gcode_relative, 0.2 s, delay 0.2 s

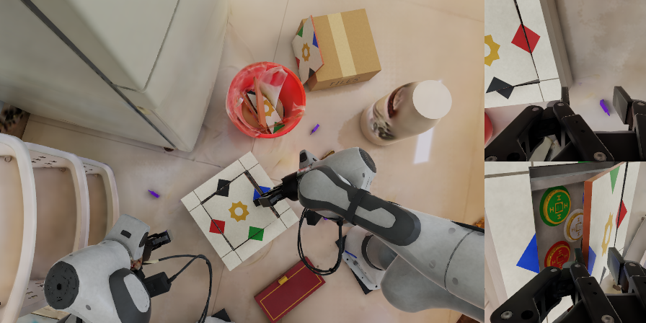R 322 -50 161, 8 70 -71, -7 72 69, 30. L 370 241 257, -4 -24 -97, 13 96 -25, 48. Camera 373 42 1100, 8 -11 -99, -49 -87 5

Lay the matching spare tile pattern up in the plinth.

T1 G91 G1 X1.0 Y-4.7 Z-13.2 A-0.6 B2.3 C2.4 S29.8
T2 G91 G1 X0.0 Y0.0 Z0.0 A0.0 B0.0 C0.0 S47.9
